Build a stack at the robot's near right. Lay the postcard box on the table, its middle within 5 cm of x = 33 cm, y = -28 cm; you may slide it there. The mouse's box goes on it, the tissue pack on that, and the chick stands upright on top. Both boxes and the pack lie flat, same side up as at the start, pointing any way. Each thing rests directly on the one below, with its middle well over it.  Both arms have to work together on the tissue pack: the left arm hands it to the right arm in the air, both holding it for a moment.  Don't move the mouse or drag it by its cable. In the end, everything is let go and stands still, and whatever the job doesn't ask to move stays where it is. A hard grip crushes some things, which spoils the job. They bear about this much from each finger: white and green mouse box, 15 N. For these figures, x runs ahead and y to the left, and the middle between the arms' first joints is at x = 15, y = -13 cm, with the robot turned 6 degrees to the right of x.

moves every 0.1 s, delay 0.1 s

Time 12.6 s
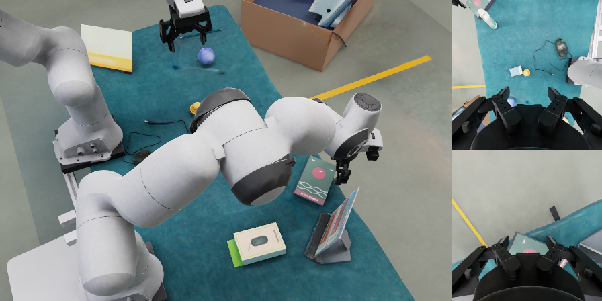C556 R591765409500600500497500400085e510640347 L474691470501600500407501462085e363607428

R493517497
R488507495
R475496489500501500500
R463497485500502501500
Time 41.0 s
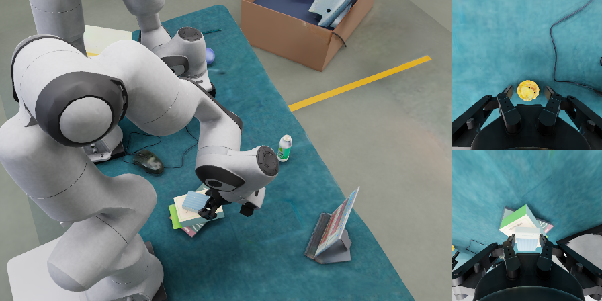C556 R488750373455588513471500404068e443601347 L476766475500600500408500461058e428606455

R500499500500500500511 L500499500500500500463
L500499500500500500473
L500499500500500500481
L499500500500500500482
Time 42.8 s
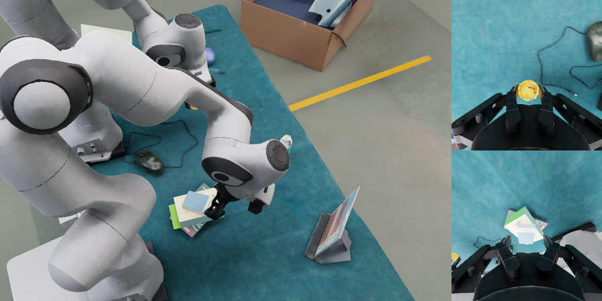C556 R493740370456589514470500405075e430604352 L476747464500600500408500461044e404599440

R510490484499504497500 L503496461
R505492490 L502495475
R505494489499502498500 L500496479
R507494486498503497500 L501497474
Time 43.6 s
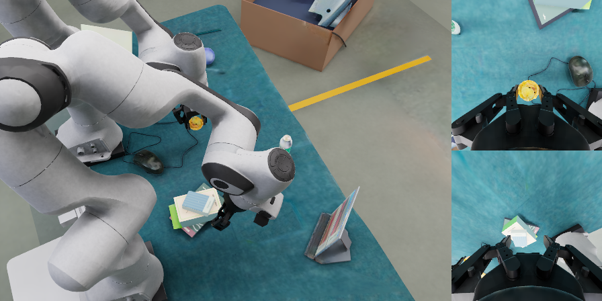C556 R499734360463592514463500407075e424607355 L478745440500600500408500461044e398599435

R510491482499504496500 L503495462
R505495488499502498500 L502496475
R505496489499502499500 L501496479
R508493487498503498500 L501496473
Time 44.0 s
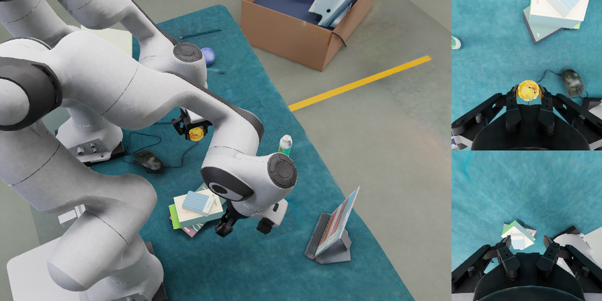C556 R503732354468594515459500409075e422608356 L479743429500600500408500461044e397599433

R510491483498504497500 L502495461
R506494489499502498500 L502496474
R505495490499502498500 L502497479
R507494486498503498500 L503497474
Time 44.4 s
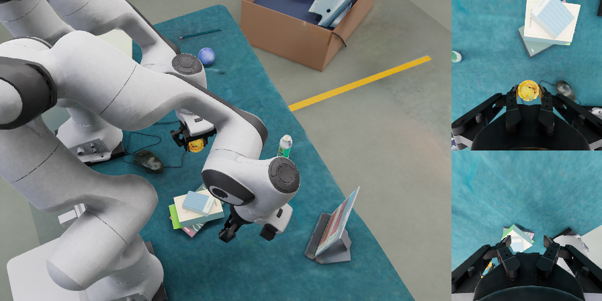C556 R506729349472595514455500411075e421609358 L480741417500600500408500461044e397599432

R509492482498504497500 L503496461
R506495489499503499500 L502498474
R506494489499502498500 L502498478
R508493487498503498500 L503498474
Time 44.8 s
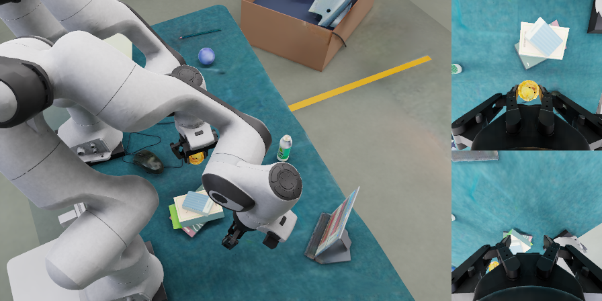C556 R509726343476596514450500413075e421610359 L481739403500600500408500461044e399599430

R510491482498504497500 L503496462
R506495488 L502497475
R506495489499502498500 L503498479
R507494488498503498500 L503498475
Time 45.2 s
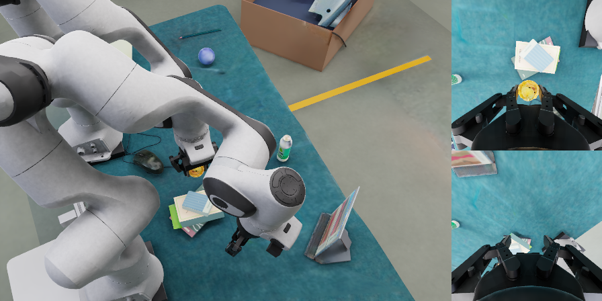C556 R512724339479597513447500415075e421610360 L481738393500600500408500461044e401599429

R509492485498503498500 L503497466
R506494488498502499500 L503497475
R505495490499502499500 L503503485
R505496491499502498500 L502507487
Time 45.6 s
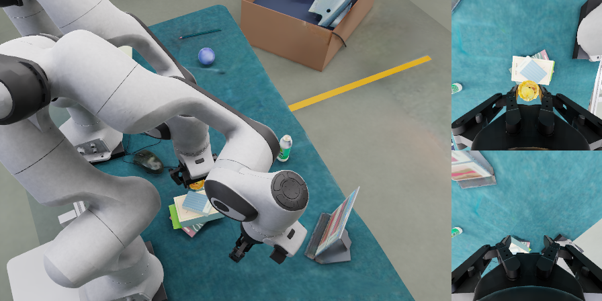C556 R515721334482598512444500417075e422611361 L482737382500600500408500461044e405600428

R505496491499502498500 L502509487
R504497493 L503506490
R503497495499501500500 L502505494
R503497495e502501504 L502504494
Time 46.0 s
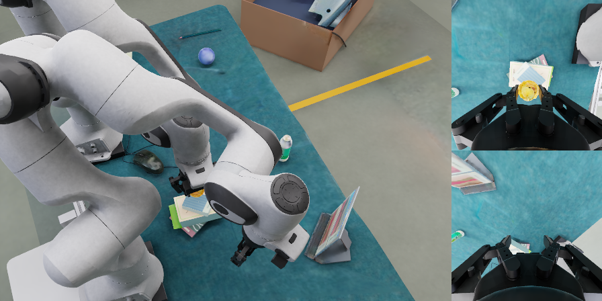C556 R516720331485598511442500418075e422611362 L482740378499600500408499461044e410600428

R502498495499501499500 L502504493
R502498495 L502504493
R503498496499501499500 L502505493
R502499498 L502503496
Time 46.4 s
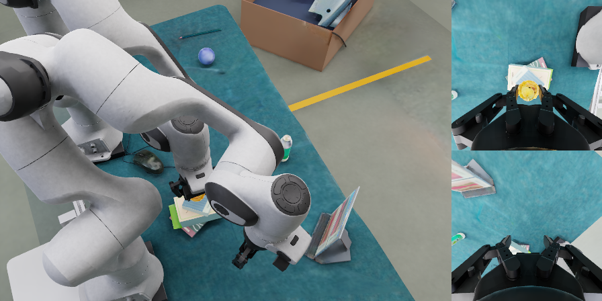C556 R517719329486598510441500419075e422611363 L482741375499600500408500461044e413601428

R502500498 L502501498
hold
hold
hold
L501503500
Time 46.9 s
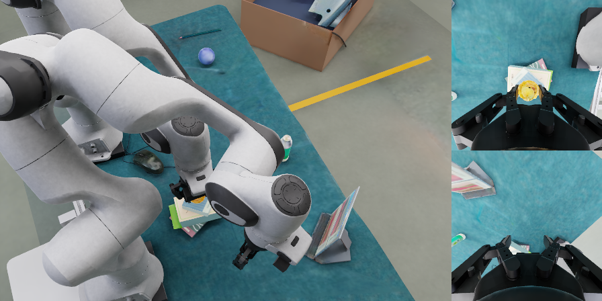C556 R518719329486599510441500419075e423611363 L483741375500600500408500461044e415601428

L501506499
L501509499
L501509498
L502507499
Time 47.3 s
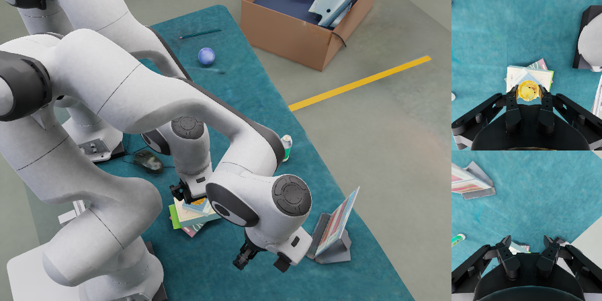C556 R518719329486599510441499419075e423611363 L483744374500600500408500460044e417602428

L502504499500500500529
L501502500500500500529
L501500500500500500528
L500500500500500500519
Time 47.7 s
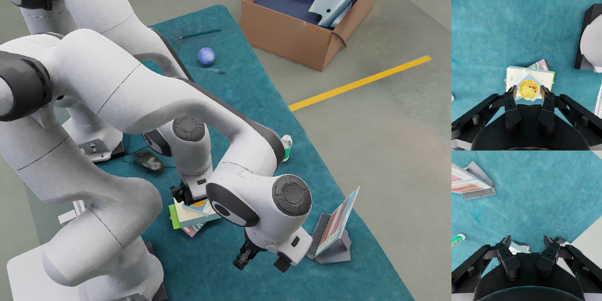C556 R518719329486599510441499419075e423611363 L483745374500600500408500461062e419602428

L500500500500500500510
hold
hold
hold
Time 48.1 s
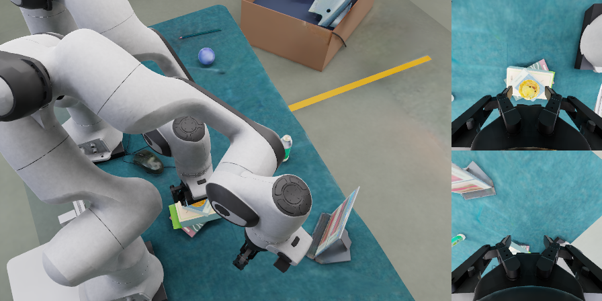C556 R518719329486599510441499419075e423611363 L483745374500600500408500461072e415602428

L500480500
L500460501
L493450517
L485459532
L489484526
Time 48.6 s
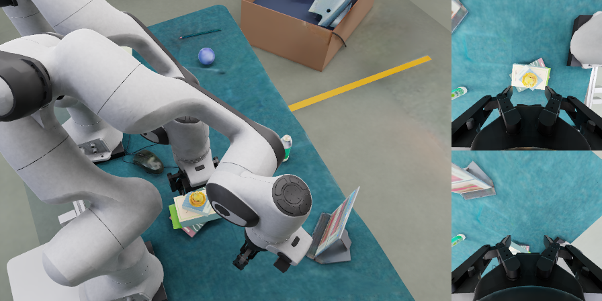C556 R518719329486599510441499419075e423611363 L481727382500600501408501460072e399600428

L496497508
L500503494
L501501499
hold
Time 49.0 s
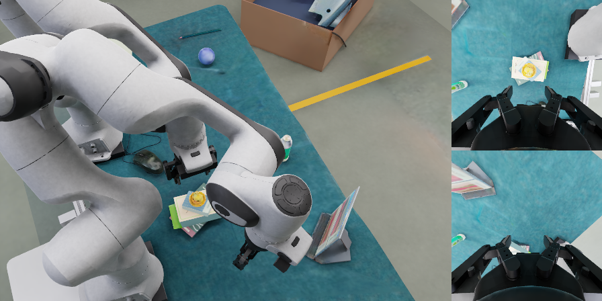C556 R518719329486599510441499419075e423611363 L480727382500600500408500461072e393599428

hold
hold
hold
hold
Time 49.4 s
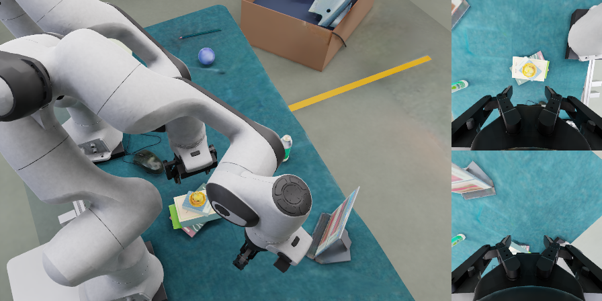C556 R518719329486599510441499419075e423611363 L480727382500600500408500460072e393599428

hold
hold
hold
hold
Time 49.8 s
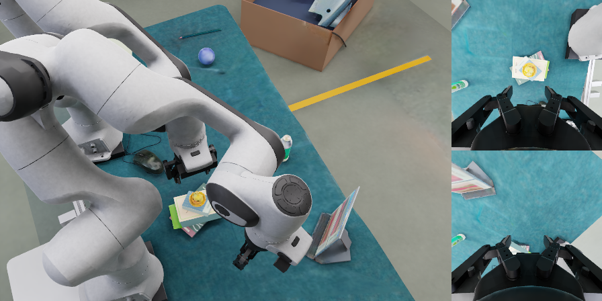C556 R518719329486599510441499419075e423611363 L480727382500600500408500461072e393599428

hold
hold
hold
hold
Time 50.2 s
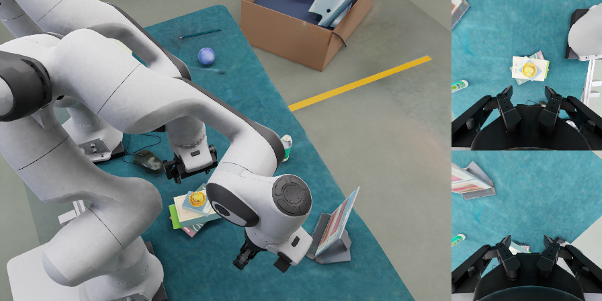C556 R518719329486599510441499419075e423611363 L480727383500600500408500461072e393599428

hold
hold
hold
hold
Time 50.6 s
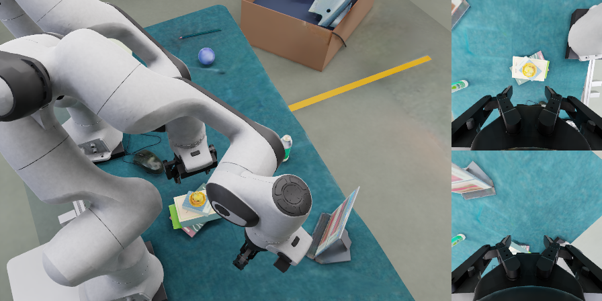C556 R518719329486599510441499419075e423611363 L480727382500600500408500461072e393599428

done
